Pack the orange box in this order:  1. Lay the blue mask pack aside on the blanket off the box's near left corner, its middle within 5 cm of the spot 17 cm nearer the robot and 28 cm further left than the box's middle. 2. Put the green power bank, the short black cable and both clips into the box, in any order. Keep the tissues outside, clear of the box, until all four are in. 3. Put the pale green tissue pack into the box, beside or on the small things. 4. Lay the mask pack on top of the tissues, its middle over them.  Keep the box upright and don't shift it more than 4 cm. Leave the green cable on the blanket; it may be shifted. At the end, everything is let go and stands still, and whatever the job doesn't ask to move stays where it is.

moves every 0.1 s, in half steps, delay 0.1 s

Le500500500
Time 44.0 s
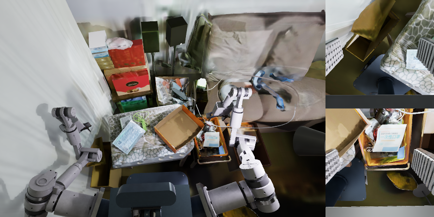C563 R583776367498600498600502504082e597746321 L371775341500600500572500569083e386753306

R500494504 L497498501500502504500e496500498
R500494506 L495496502500504511500e494500498
R498496504 L494494504499506513500e494500498
R498496504 L496494505499506517500e492500499
R498498504 L495494507500508522500e489502495
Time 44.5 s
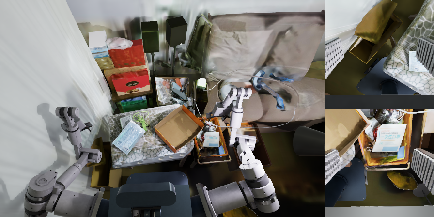C563 R583776367498600497600502504082e597746321 L371774342491600500574507567082e385753306

R499498502 L495494507499512523500e489502495
L497494507500512526500e489502495
L500494506501514529500e488502493
L500494506499514532500e488502493
L502496505501516535500e488502493
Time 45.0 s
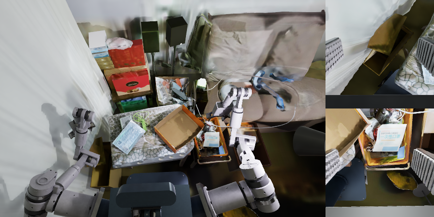C563 R583776367498600497600503504082e597746321 L370773344467594502577526558082e382754304

L507498505501518535500e489502491
L509500504501520535500e489502491
L510502502502520538500e489502491
L513504499503522538500e489504489
L514508497502524536500e489504489
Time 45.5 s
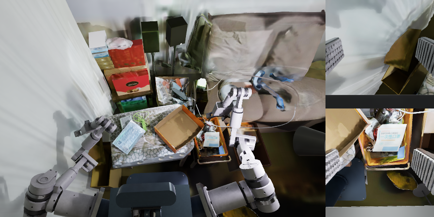C563 R583776367498600497600503504082e597746321 L373773345438578513573551545082e380754302

L516512494502524536500e489504489
L517516490503524538500e492506488
L518520488502526536500e493506486
L519520486501528533500e493506486
L516524483502526531500e493506486
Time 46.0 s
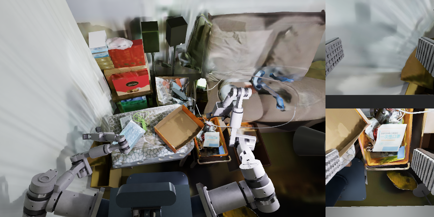C563 R583776367498600497600503504082e597746321 L378777343422554531562572531082e377756299

L517526481502528531500e494506484
L516526478503528529500e494508484
L512528477502526527500e494508484
L511528474501526524500e494506484
L508526475500524522500e493506486
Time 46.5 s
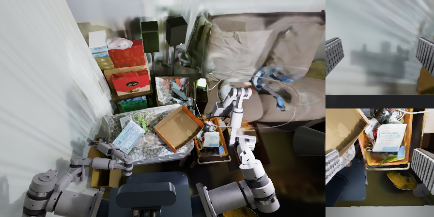C563 R583776367498600497600503504082e597746321 L383784337421532552548585520082e376758295

L507526477500522520500e495506487
L506524476501520518500e495506487
L505522478500518515500e494506489
L503518482500516511500e493504491
L500514485499512508500e494502493
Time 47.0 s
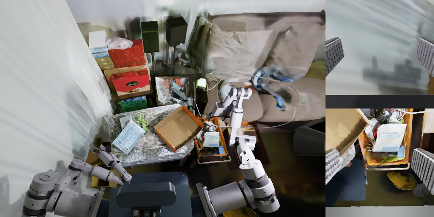C563 R583776367498600497600503504082e597746321 L384791332428520566538592513082e375759292

L498510488500508506500e496502494
L500506494498506504500e497502497
Le498500499
hold
hold
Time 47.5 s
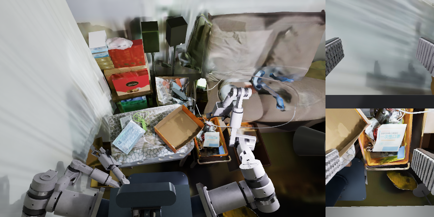C563 R583776367498600497600503504082e597746321 L385792330430519569536593511082e375759291

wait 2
L502500501502502501500e500500500
L512502507503510503500e502498505
L525504517502520505500e504494512
L536506522503528508500e506492518
L546510524504536510500e506490522
L552512526504544512500e507488525
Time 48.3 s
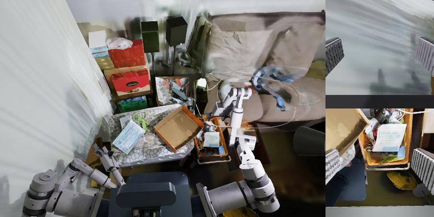C563 R583776367498600497600503504082e597746321 L392794334445514583532594506082e376758294

L555518523503548514500e507486529
L556524517503550519500e510486528
L553528513502552520500e509484530
L544534508499554523500e507482531
L534540501497554527500e505482530
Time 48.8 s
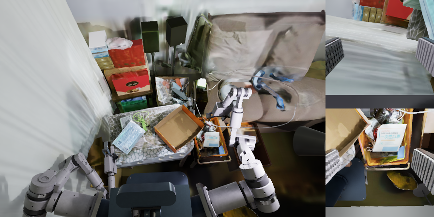C563 R583776367498600497600503504082e597746321 L407801339489507599516599495082e378754301

L523544497497550529500e505484528
L511544494495546528500e504484526
L500544494495542528500e503484525
L491540496496538526500e502486520
L484536496494532524500e503488519
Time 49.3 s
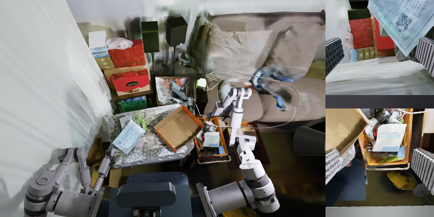C563 R583776367498600497600503504082e597746321 L409813337528515595487598489082e379750308

L482530497496524520500e501490513
L484520498498518514500e501494509
L487512499499510508500e500496506
L496504500e499498502
hold
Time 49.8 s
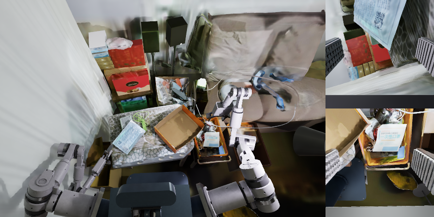C563 R583776367498600497600503504082e597746321 L406818336538521590474596489082e379748311

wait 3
L502504510500500500495
L506508518500500500495
L509506521500500500495
L509506521500500500491
L509506521502500501491
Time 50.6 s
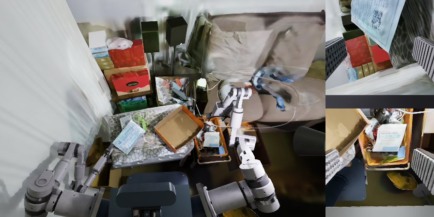C563 R583776367498600497600503504082e597746321 L407820341538521590473596489075e379747312

L508508518500500500491
L508508518500500500491
L507508520500500500491
L507508520500500500491
L507506520500500500491
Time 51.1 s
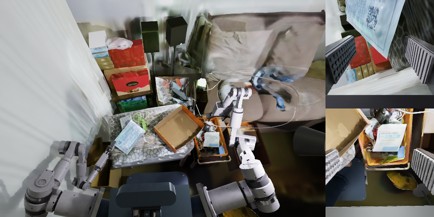C563 R583776367498600497600503504082e597746321 L408822346538521590473596489055e381746314

L506502511500500500491
L503500503500500500491
L500500500500500500491
L500500500500502500491
L500500500500502500491
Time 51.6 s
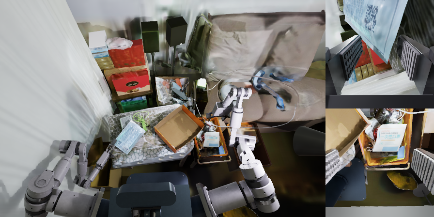C563 R583776367498600497600503504082e597746321 L409823348538521590473596489037e381745314

L500500500501500498491
L500502500500500500491
L500500500500500500491
L500500500500500500491
L500500500500500500491
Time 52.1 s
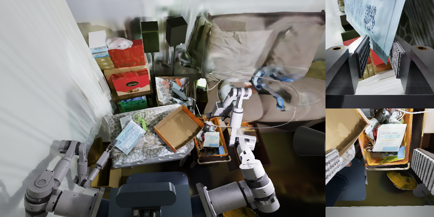C563 R583776367498600497600503504082e597746321 L410822348538521590473596489023e381745314

L500500500500500500491
L500502500500500500491
L500500500500500500495
L498500499500500500495
L500490500503500493495
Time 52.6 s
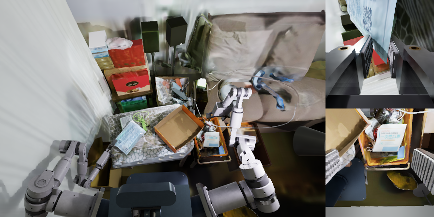C563 R583776367498600497600503504082e597746321 L410822348539520590474596490018e381746314

L500478500507498488506
L498476499508498486506
L500476500507500483506
L500476500506498485500
L498476499506498485506
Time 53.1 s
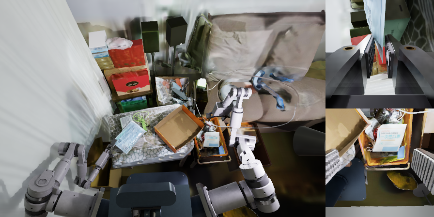C563 R583776367498600497600503504082e597746321 L410816348540510591486599496012e379747312

L499476497506500485500
L498476499506498485506
L500488500504498491506
hold
L500500500500500500506
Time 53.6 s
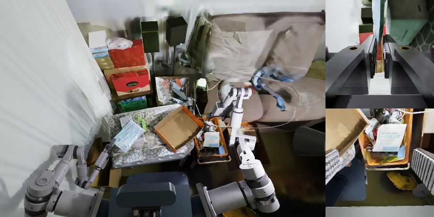C563 R583776367498600497600503504082e597746321 L410812348539502592496600500007e378749310

hold
hold
L500500500500500500506
hold
L522506468e510516482
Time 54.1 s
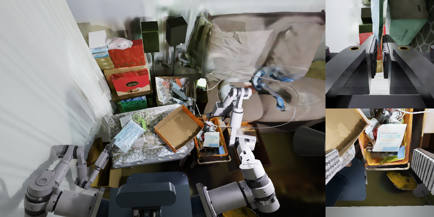C563 R583776367498600497600503504082e597746321 L410812348539502592496600500006e379750308

L561514411e531542448
L568516399e536546439
L536510446e520524467
L507504488
hold
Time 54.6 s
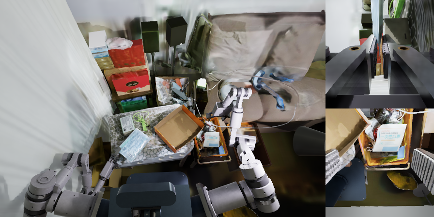C563 R583776367498600497600503504082e597746321 L420814332539502592496600500006e385757299

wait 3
L515514480496490500500e519512480
L547548433483470499500e559536436
L570570389470458500500e586546404
L561556395470468500500e573532418
L530524450486486498500e533512464
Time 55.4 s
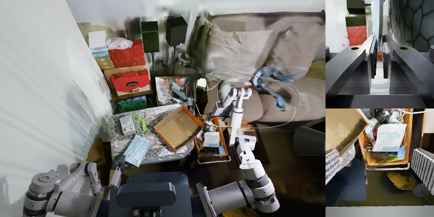C563 R583776367498600497600503504082e597746321 L431825315516519597497598481006e394762288

L506504490
hold
hold
hold
L500506504486500503528
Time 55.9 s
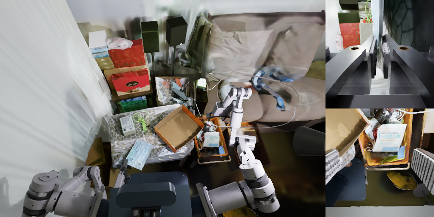C563 R583776367498600497600503504082e597746321 L432826314515519597498598481006e397762287

L501512509472500505528
L502510512467500506521
L502510512466500503505e469468565
L501508509471500503500e465470553
L498508504474500504500
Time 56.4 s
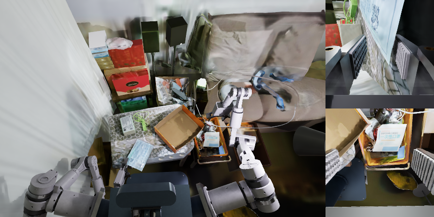C563 R583776367498600497600503504082e597746321 L432829315514547587493588453033e394757298

L498504495486500503500
L498498490
L497500486
L499500487e483510484
L499500487e481512483
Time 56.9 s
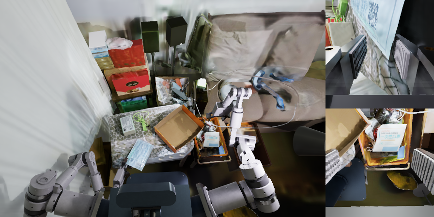C563 R583776367498600497600503504082e597746321 L432830313514553584492585448033e391755302

L497502486
L498502490
L499500491
L498498490
L498498490e485506489
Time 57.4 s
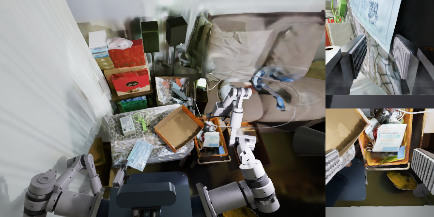C563 R583776367498600497600503504082e597746321 L431830311513553584493585448033e389756299

L499500493e483506489
L499500493
L498500495
L500500496
L500490494
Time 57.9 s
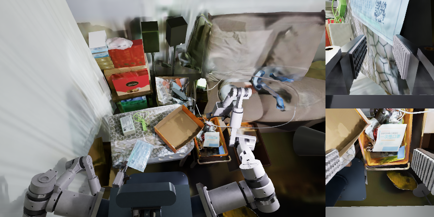C563 R583776367498600497600503504082e597746321 L431829309513553584493585448033e387758297

L499482493
L500490496e487502495
Le487502495
hold
hold
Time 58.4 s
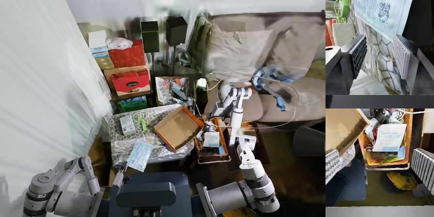C563 R583776367498600497600503504082e597746321 L431827307513553584493585448033e385756299

hold
L513490521493496497500e495486522
L548458561481492488500e489456567
L583420587476492475500e486430596
L578416572482496475500e489436578
L535456534494498489500e492470534
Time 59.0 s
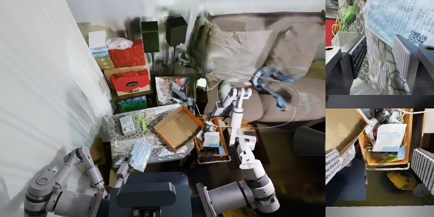C563 R583776367498600497600503504082e597746321 L445814321518563576506576435033e384749309

L507490509
hold
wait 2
L503506508497500501500e498496504
L513522531491496505500e500488511
L527536559482488506500e501482518
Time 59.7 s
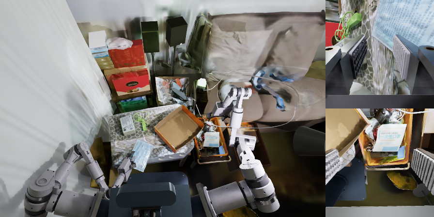C563 R583776367498600497600503504082e597746321 L446816324516567573505573432033e383745314

L540540580476482501500e503476523
L554532588468478493500e503472525
L565518583465476485500e503472525
L574500572466478477500e503474523
L567488558473482476500e501480518
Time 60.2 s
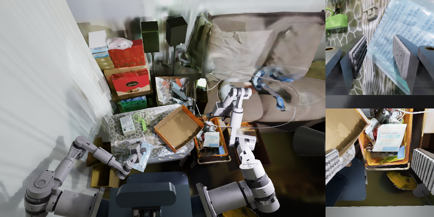C563 R583776367498600497600503504082e597746321 L462825343511585551524548416033e384739319

L544486536484490482500e500488511
L516490518496496494500e500496504
L502498505
hold
hold
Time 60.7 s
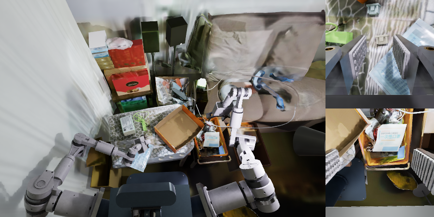C563 R583776367498600497600503504082e597746321 L467822349515587547532541414033e383737321

hold
L504508506494498498500e496502498
L516524520478494491500e489510491
L529532538462486477500e481518483
L540524556461480464500e478522480
L535508567469476461500e478520480
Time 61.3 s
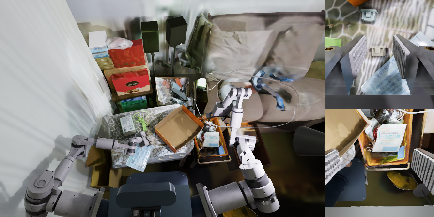C563 R583776367498600497600503504082e597746321 L473828356527593527543514411033e381739319

L520500552480482470500e486514486
L505498524493492486500e492506492
L500500506
hold
hold
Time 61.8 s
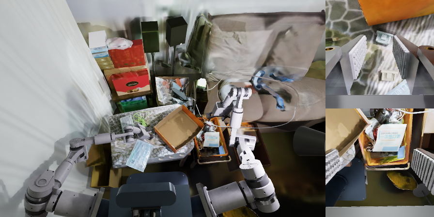C563 R583776367498600497600503504082e597746321 L476828363537590522551500414033e379742316

hold
L505506498500500500507
L510512498500500500507
L507512499500500500506
L506510500
L506512502
L506512502
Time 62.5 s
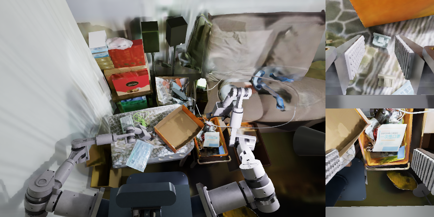C563 R583776367498600497600503504082e597746321 L478831363537590522551500414038e381743316

L504508502
L504508502
L504508502
L502508501
L502508501
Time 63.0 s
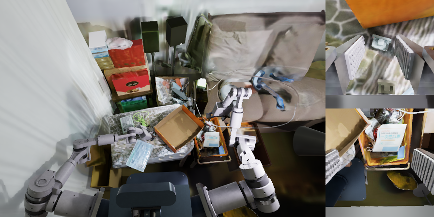C563 R583776367498600497600503504082e597746321 L479833363537590522551500414038e383743315

L502506501
L502506501
L502504501
L500502500499500502495
L500500500499500502495
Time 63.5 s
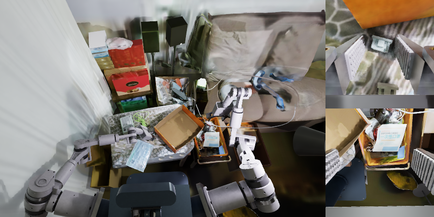C563 R583776367498600497600503504082e597746321 L479835363537591521551500414038e384743315

L500500500500500500495
L500500500500500500495
L500500500500500500495
L500500500500500500495
L500500500500500500495
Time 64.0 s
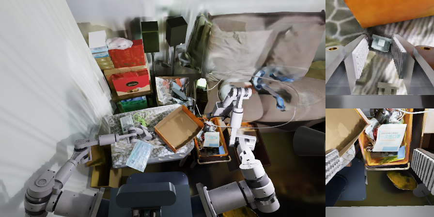C563 R583776367498600497600503504082e597746321 L479834364536591521551500414028e384743315

L500500500500500500495
L500500500500500500495
L502500501500500500495
L500500500500500500495
L500500500500500500495
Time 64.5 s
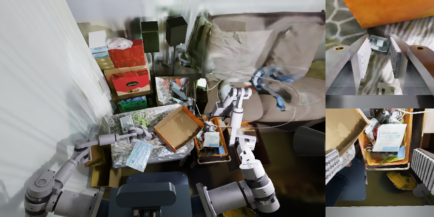C563 R583776367498600497600503504082e597746321 L479834364536591521551500414022e384743315

L500500500500500500509
L500488500
L500478500
L500486500
L502496501
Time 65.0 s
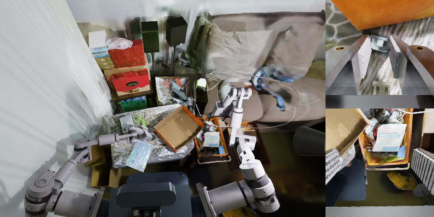C563 R583776367498600497600503504082e597746321 L480832362537591521550500413022e383742316

hold
hold
L496470498493496495500e486492507
L491402490478488486500e460472522
L490344476467488480500e445456533
L493362480475494483500e454462526
